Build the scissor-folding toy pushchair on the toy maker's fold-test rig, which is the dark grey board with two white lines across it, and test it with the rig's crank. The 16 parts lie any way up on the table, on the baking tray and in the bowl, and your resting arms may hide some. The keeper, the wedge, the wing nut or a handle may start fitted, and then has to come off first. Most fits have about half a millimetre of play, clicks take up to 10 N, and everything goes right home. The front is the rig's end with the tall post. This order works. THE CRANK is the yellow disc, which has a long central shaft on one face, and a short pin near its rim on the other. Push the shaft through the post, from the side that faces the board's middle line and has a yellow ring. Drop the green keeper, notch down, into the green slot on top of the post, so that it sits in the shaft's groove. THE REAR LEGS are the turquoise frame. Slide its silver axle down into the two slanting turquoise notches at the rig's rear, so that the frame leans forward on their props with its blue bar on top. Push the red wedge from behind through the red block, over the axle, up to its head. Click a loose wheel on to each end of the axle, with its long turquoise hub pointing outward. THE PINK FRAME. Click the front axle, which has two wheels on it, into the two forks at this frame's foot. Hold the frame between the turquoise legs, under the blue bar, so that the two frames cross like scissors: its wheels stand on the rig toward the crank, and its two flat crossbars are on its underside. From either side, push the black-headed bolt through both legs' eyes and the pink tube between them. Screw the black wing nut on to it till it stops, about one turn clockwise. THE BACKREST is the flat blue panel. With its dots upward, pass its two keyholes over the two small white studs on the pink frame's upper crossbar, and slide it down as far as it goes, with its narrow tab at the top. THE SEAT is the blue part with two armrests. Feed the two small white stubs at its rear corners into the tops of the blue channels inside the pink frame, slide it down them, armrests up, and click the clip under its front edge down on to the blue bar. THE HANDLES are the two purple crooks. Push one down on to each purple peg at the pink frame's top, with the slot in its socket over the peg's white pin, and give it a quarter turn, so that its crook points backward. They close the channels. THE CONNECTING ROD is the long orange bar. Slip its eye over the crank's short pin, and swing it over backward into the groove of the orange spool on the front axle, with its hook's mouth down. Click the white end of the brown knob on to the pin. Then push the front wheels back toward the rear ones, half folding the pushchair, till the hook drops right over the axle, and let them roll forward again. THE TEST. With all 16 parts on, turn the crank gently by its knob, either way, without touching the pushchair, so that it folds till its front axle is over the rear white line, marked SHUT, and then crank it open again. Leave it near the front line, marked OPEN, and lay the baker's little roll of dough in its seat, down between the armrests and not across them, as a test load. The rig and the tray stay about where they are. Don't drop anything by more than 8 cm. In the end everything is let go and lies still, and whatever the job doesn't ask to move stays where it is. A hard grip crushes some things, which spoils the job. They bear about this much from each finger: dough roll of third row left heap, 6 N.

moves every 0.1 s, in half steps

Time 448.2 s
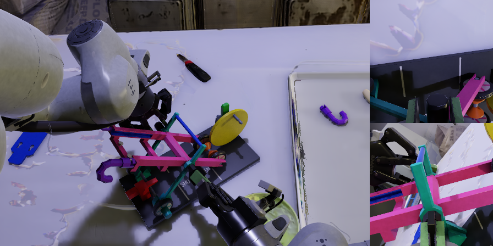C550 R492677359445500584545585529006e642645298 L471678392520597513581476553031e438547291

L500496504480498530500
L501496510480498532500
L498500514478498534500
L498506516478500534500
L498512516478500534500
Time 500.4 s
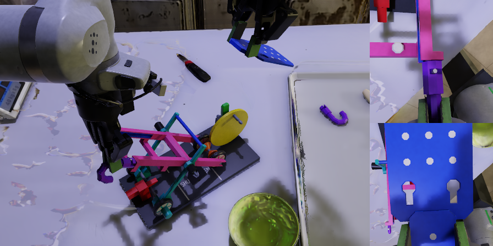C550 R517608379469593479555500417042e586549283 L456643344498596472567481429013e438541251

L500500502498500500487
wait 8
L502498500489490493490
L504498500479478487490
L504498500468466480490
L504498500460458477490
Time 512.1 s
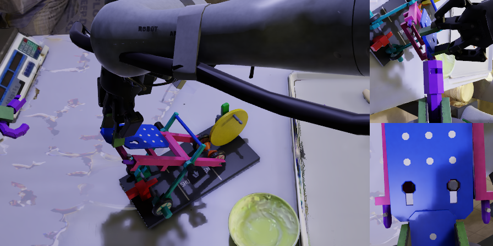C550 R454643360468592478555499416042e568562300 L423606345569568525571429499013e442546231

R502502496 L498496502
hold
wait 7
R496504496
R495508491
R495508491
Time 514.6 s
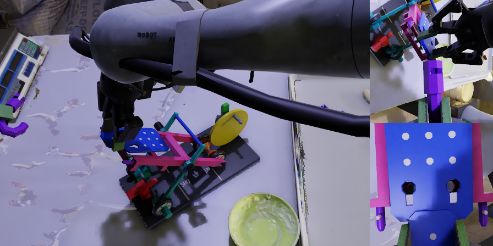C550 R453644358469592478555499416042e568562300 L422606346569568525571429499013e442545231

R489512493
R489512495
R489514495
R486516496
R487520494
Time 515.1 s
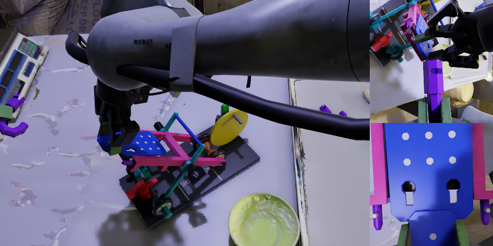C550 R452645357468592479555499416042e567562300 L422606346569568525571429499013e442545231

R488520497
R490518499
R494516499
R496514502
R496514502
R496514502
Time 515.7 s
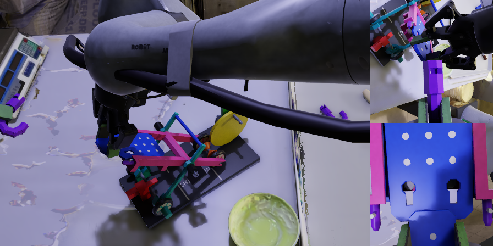C550 R451646356468592479555500416042e567562300 L422606346569568525571429499013e442545231

R496512502
R496510502
R498506502
hold
hold
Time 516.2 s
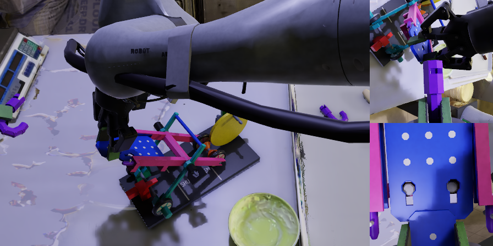C550 R450648356468592478555499416042e566563301 L422606346569568525571429499013e442545231

R500496504
R500494504
R500494502
R500494502
R500496502
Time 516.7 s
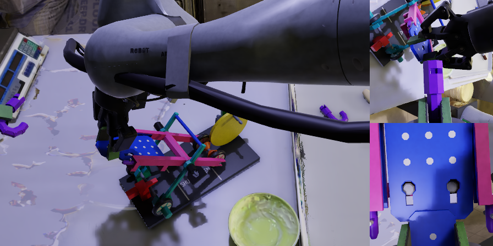C550 R450648356469592478555499416042e566563301 L422606346569568525571429499013e442545231

R500496502
hold
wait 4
R498502498
R496504498
R495506495
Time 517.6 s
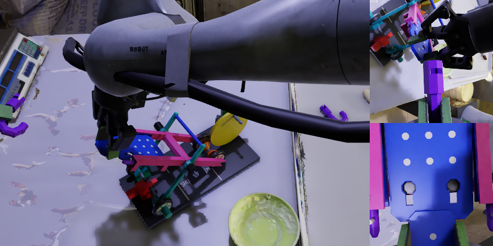C550 R450648356469592478555499416042e566563301 L422606346569568525571429499013e442545231

R493508495
R492508497
R492510497
R494508499
R494506499
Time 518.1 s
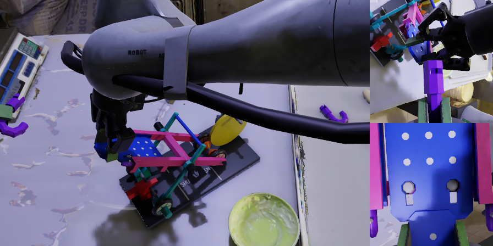C550 R450649356469593478556498417042e565563301 L422606346569568525571429499013e442545231

R496504500
R496504502
R496504502
R496504502
hold
hold
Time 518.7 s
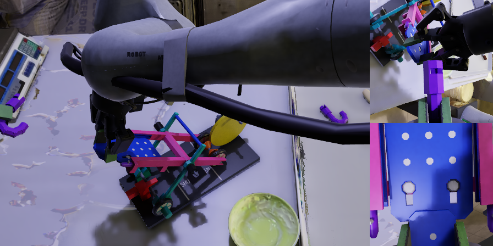C550 R449649356469592478555499417042e565564301 L422606346569568525571429499013e442545231

hold
hold
hold
R502498500497500506490
R502496500495500509490
R504496500492500513490
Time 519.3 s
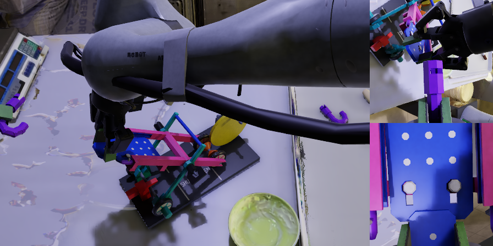C550 R449649356468592478555499416042e565564302 L422606346569568525571429499013e442545231

R504494498490498517490
R508496499490498515490
R510498499492496513490
R512500497495496511490
R513502495497494510490
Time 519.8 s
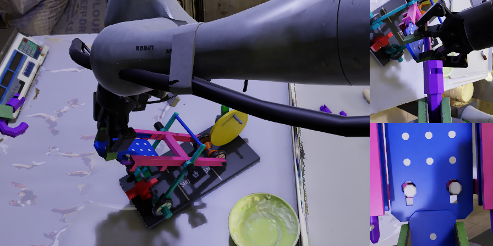C550 R449649357464590476553498415042e567564303 L422606346569568525571429499013e442545231

R517504496497494508490
R519504496497494508490
R518504498497496506490
R518504502497496506490
R515506506497496506490
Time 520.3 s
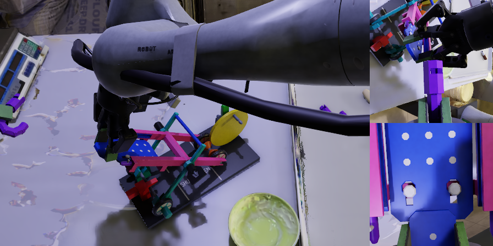C550 R449650357463590476554499416042e567564303 L422606346569568525571429499013e442545231

R515506512497496506490
R515508512497496506490
R517508512497496506490
R519508510497496506490
R523508509499496506490
R525508507499496506490
R526508505500496504490
R525508507500496504490
R523508509500496504490
R529512511
R535516514
R538518517500496502490
R542522519
R546524520500496500490
R548528522
R548526522
R546524522
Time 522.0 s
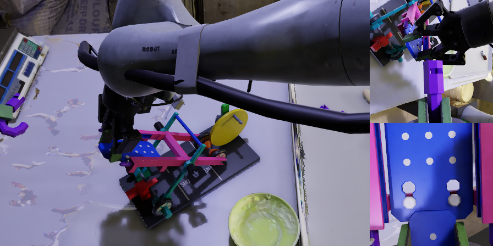C550 R450652357463589475553498415042e568565303 L422606346569568525571429499013e442545231

R525506509
R514498504502496504490
R514498504502496504490
R516498504502496504490
R516498504502496504490
R516498504502496504490
R516498504502496504490
R516498504502496504490
R516498504
R514498504
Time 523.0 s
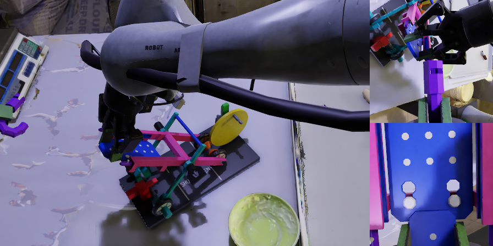C550 R451651357462589474555499416042e569565304 L422606346569568525571429499013e442545231

R512500503
R512502503
R510502503
R510502503
R508498503
R504494502500500500490
R504494502500500500514
R504494502500500500508
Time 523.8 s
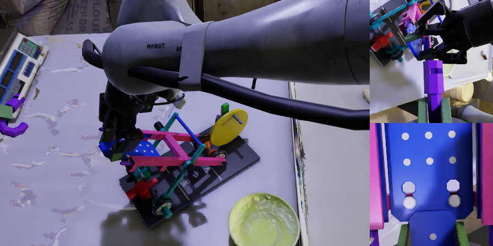C550 R451651358461589474555499416044e569565304 L422606346569568525571429499013e442545231

R504494502500500500508
R504494500
R500494496
R497494492
R497494492
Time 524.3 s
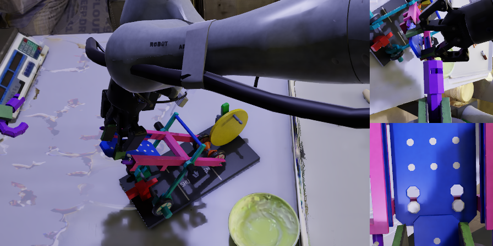C550 R452651359461588475554500416049e570565304 L422606346569568525571429499013e442545231

R497494492
R497496492
R499498492
R501502494
R502502498
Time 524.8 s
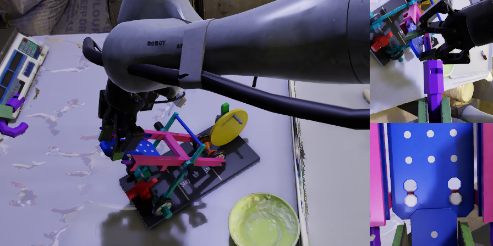C550 R451650358461588474555500416049e569564303 L422606346569568525571429499013e442545231

R511482507
R520458514
R543442525502494502500
R562432534505486505500
R596462540513470510538
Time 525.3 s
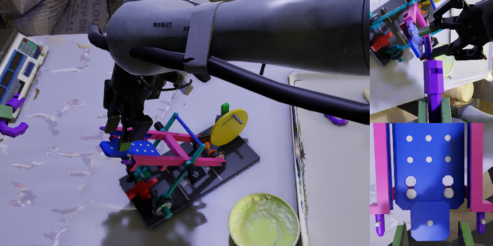C550 R455645359462589474557500418049e571562301 L422606346569568525571429499013e442545231

R620494538519456512538
R635524536520446516536
R644542529522440517523
R644546523522438517510
R641542521524438517500
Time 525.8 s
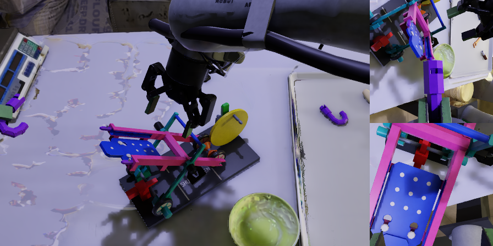C550 R479647368463589473580516442087e582559299 L422606346569568525571429499013e442545231

R638538522526438515500
R640536525529438513500
R642536527531436512500
R644538529531436512500
R642538529531436512500
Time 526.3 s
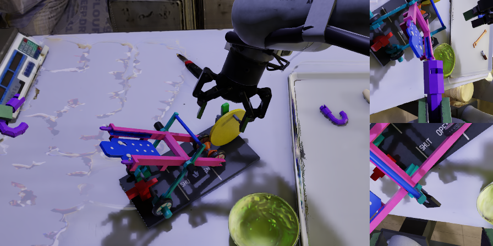C550 R508655373464589472593533485087e596558297 L422606346569568525571429499013e442545231

R639538531531436514500
R637538532531436514500
R635538534530434516500
R631540536530434518500
R627540537528434519500
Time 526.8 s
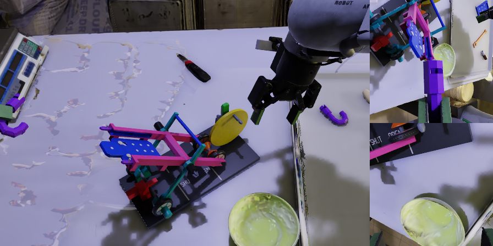C550 R534662378468591474589538525087e605559295 L422606346569568525571429499013e442545231

R626540539528434519500
R624540541528434521500
R624538545528436521500
R623536547528436521500
R625534553528436521500
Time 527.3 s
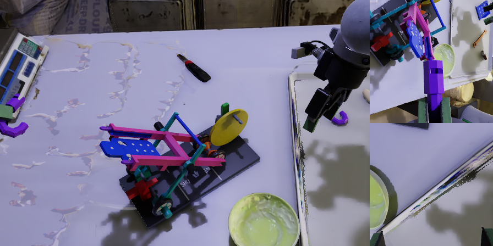C550 R560671382469592475566540564087e617564294 L422606346569568525571429499013e442545231

R628534555528436521500
R630534560528436521500
R632538560530436522500
R632540560530438522500
R632542560530438522500
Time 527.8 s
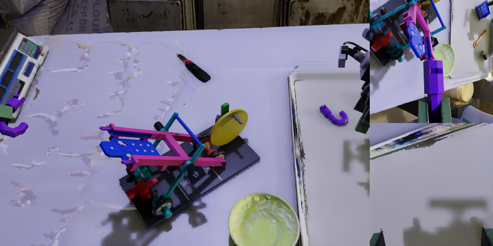C550 R588678389469592477525531592087e630574294 L422606346569568525571429499013e442545231

R634542560528438519500
R636544560528438519500
R636544560528438519500
R638546561528438519500
R638548559530440520500
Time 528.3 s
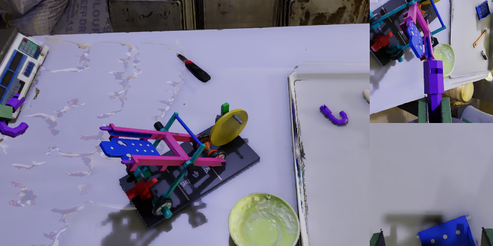C550 R611684394469592478486518597087e638584295 L422606346569568525571429499013e442545231

R640552559528440519500
R625548553526448519500
R611546549522456517500
R572538541515472510500
R540530533507486505500
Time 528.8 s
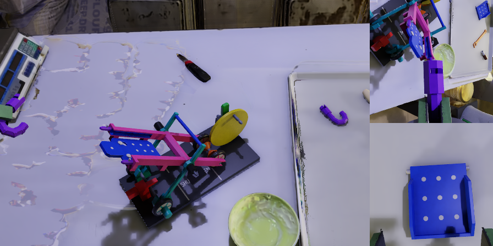C550 R634690400464591481453500588087e642597298 L422606346569568525571429499013e442545231

R517524526
R508520521
R510518515
R515518512
R513518510
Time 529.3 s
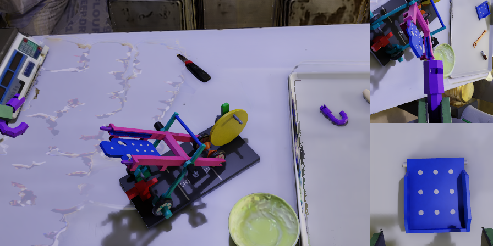C550 R635691402466592481451500587087e642599300 L422606346569568525571429499013e442545231

R507514509
R501508506
R498500504
R496494502
R498492500
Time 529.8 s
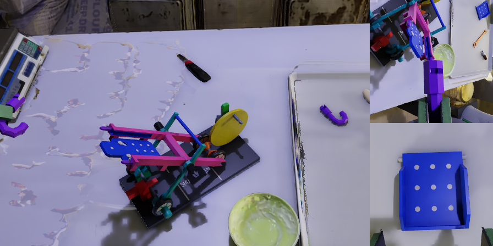C550 R635693403464592481451499587087e642603301 L422606346569568525571429499013e442545231

R498494498
R500496496
R503498494
R503498494
R503498494
R503498494
R502498496
R502498496
R502498496
R500500496
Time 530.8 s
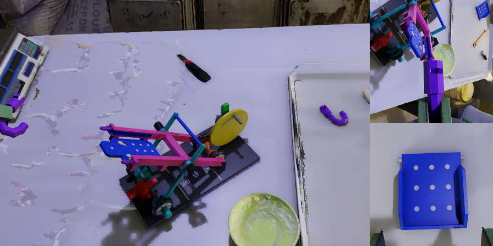C550 R635693404464592482451499587087e642602301 L422606346569568525571429499013e442545231

R500502496
R498502496
R496502496
R496502498
hold
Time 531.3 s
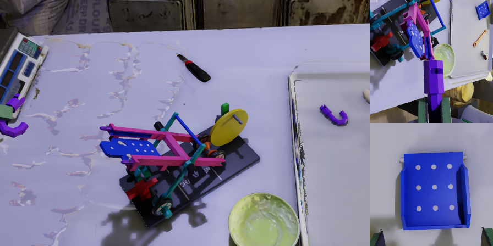C550 R635693403465592481451500587087e642602301 L422606346569568525571429499013e442545231

hold
hold
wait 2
R490514501500502498500
R480528498500502496500
R476540495
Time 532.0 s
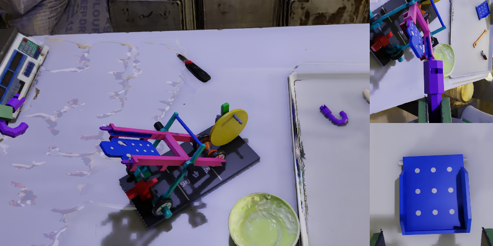C550 R634695403465592481452500588087e642602301 L422606346569568525571429499013e442545231

R479548493
R489534495
R496520500
R500508504
R503502506
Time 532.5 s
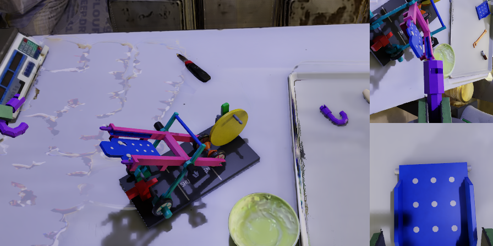C550 R631700401466592480452501588087e642602300 L422606346569568525571429499013e442545231

R503500506
R503500506
R502500504
hold
hold
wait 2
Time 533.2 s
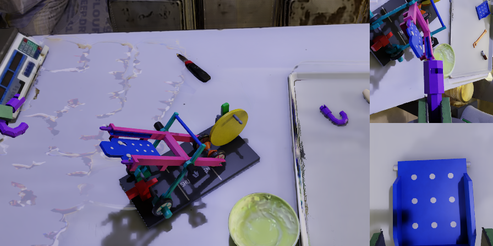C550 R632700402467593481452501588087e642602300 L422606346569568525571429499013e442545231

hold
R494512499
R490522497
R486530496
R484538496502500500500
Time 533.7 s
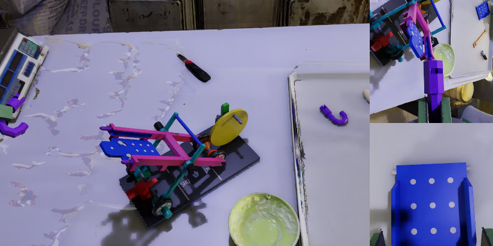C550 R630701401467593481452501588087e643602300 L422606346569568525571429499013e442545231

R490532497
R494524499
R500516500
R502510502
R504510502
R502510502
R502510502
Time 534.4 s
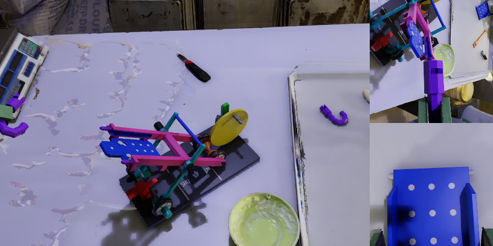C550 R629704401467593482452500588087e644602299 L422606346569568525571429499013e442545231

R502508502
R500504504
R502502504
R502500504
R502498504
R502498504
R502498504
R502498504
R502498504
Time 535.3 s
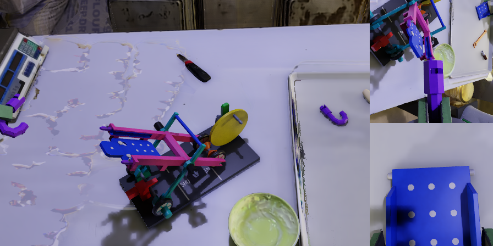C550 R629705401467593482452500588087e644603299 L422606346569568525571429499013e442545231

hold
hold
hold
hold
hold
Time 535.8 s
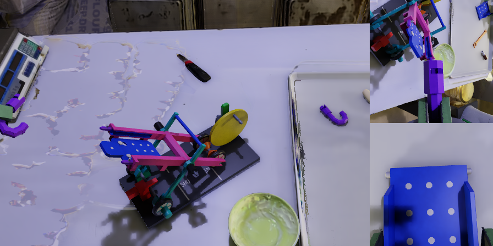C550 R629704401467593483452500588087e643603300 L422606346569568525571429499013e442545231

hold
hold
R502500496
R502500496
R500500496
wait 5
R500500500500500500460
R500500500500500500460
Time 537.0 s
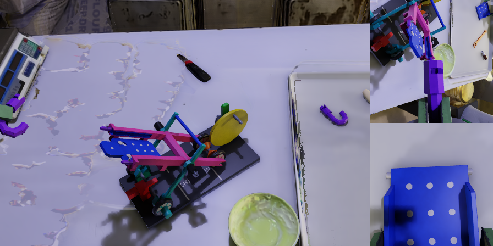C550 R629705401467593482452500588081e643603300 L422606346569568525571429499013e442545231

R500500500500500500460
R500500498500500500460
R500500498500500500460
R500500500500500500460
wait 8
R500474500
R500448500
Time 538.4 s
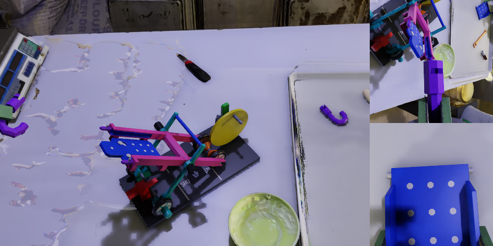C550 R629704401467593482452500588077e643603300 L422606346569568525571429499013e442545231

R476422495
R453400488498500498490
R414400478500500498490
R384412462498502496490
R363426450499502494490
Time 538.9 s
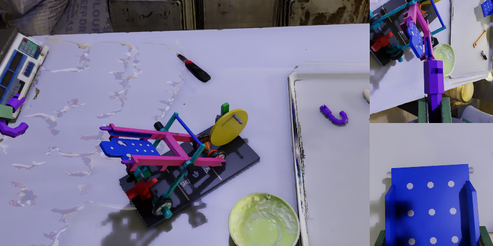C550 R618691403469593482449499586077e641595299 L422606346569568525571429499013e442545231

R358438443501504494490
R358442441501506494490
R362444439503506494490
R366444440503508494490
R368442442503508494490
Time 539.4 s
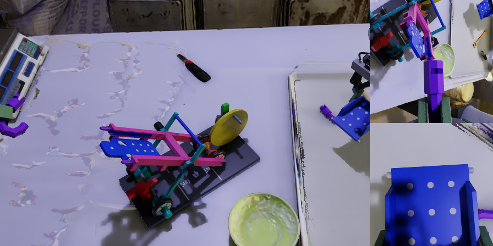C550 R594682398471594483447500585077e637585297 L422606346569568525571429499013e442545231

R368442444503508492490
R369442446503508492490
R369444448503508492490
R369446450503506492490
R368446454503506490490
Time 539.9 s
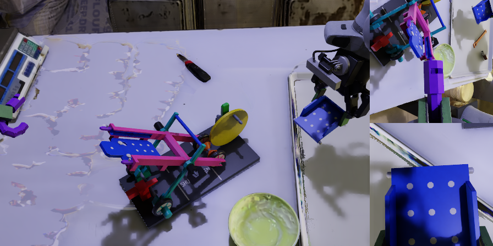C550 R566671390474595484446499584077e630575295 L422606346569568525571429499013e442545231

R366446456503508490490
R368446458503508490490
R368446460505508491490
R370448460505508491490
R370448462505508491490
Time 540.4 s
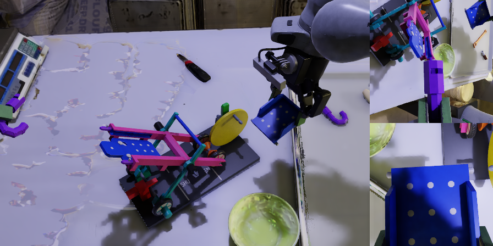C550 R540662385478596485445500584077e620568297 L422606346569568525571429499013e442545231

R371448463505508493490
R371448465505508493490
R371444469505508493490
R370442473505508493490
R368438476505508493490
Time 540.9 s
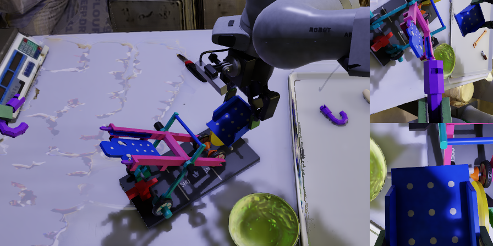C550 R517655378481597487444500583077e608564299 L422606346569568525571429499013e442545231

R370436477505508493490
R374438475503510492490
R376438477503510492490
R376438477503508492490
R374438477501508492490
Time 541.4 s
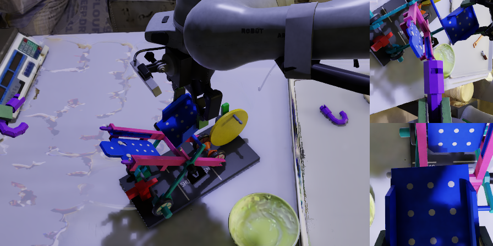C550 R489644372484598490443499582077e591563303 L422606346569568525571429499013e442545231

R374438477501508492490
R376438479503508492490
R401464484501508494490
R429490490500510496490
R464504500500510498490
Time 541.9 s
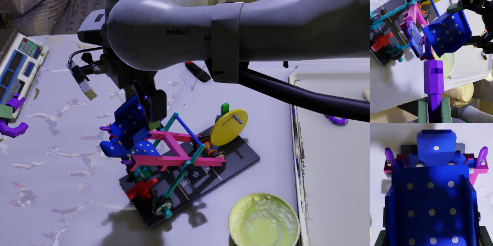C550 R468638367488599492443500582077e576564304 L422606346569568525571429499013e442545231

R489508507498510500490
R499504512498508502490
R499500512498508502490
R497498508500508502490
R497498506500508502490
